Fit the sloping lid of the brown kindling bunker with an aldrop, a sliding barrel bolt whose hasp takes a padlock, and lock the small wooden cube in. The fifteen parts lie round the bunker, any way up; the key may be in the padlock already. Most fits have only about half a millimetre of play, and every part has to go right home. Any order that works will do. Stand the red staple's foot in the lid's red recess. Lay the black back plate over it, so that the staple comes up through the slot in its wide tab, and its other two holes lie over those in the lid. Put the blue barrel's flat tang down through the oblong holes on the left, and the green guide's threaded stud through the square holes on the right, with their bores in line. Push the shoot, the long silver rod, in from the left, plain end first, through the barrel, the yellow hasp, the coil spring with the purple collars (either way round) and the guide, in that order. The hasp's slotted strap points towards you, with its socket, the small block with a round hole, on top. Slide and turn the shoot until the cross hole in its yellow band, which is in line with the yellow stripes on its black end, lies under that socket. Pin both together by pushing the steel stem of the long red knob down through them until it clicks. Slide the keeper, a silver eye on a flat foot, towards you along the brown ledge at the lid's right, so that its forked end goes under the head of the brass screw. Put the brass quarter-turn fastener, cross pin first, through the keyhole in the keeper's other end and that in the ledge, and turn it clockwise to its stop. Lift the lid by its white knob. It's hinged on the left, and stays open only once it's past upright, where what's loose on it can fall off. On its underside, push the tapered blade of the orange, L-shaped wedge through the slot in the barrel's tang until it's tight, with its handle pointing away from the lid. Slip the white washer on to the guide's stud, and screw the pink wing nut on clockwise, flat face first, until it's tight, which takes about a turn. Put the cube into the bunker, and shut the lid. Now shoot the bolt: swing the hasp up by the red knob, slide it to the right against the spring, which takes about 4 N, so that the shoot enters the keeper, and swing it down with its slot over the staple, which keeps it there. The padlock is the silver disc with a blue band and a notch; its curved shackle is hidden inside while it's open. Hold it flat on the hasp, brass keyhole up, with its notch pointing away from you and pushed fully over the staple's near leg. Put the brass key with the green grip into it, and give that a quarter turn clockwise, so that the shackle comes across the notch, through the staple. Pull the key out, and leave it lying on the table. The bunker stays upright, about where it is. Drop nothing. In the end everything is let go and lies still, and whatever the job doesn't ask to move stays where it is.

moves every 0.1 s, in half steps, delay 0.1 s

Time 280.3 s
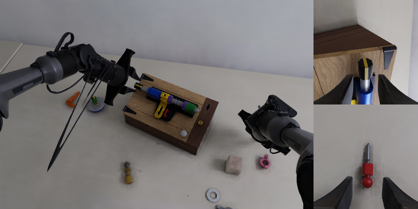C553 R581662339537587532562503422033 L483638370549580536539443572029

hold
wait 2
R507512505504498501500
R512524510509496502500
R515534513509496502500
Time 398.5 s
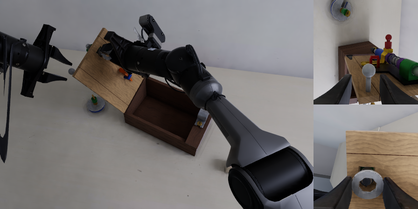C553 R468601365423532555545588513034 L442607354544580541531444577033

hold
R496504499
R491506498
R491506498
R496506499
R497504503
R497504505
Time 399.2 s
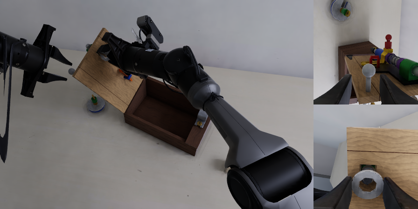C553 R467602364423532555545588513034 L442607354544580541531444577033

R495504507
R493506508
R490508510
R490510510
R488512513
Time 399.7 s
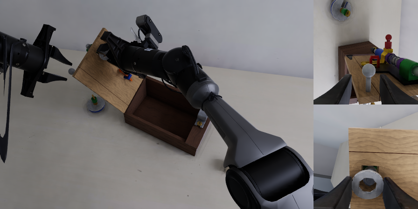C553 R466601365422531555545588513034 L442607354544580541531444577033

R488512513
R490510510
R491512506
R491514504
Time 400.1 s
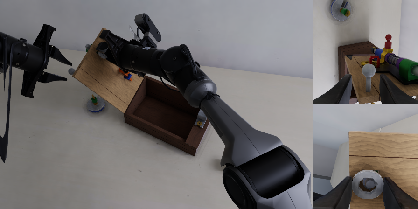C553 R466601366423531556545588513034 L442607354544580541531444577033

R490514502
R490514502
R490514502
R492514502
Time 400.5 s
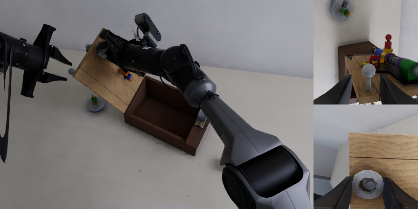C553 R466601367423531556545588514034 L442607354544580541531444577033

R492514500
R492512500
R492512500
R492512500
R492514500
R492514500
R502510498
R509506496
R515504493
R520502490
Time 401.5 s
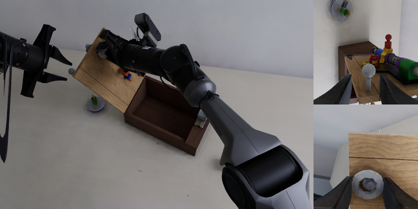C553 R466601366423531556545588514034 L442607354544580541531444577033

R525500491
R527496492
R515492495
R503492495
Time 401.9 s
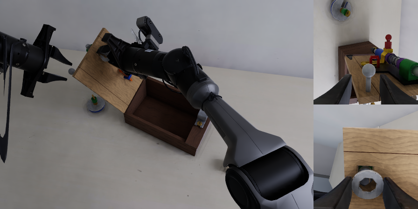C553 R467603365423532555546588513034 L442607354544580541531444577033

R499490494
R501490496
R506490499
R506490499
R506490499
R506492499
R504494499
R504498499
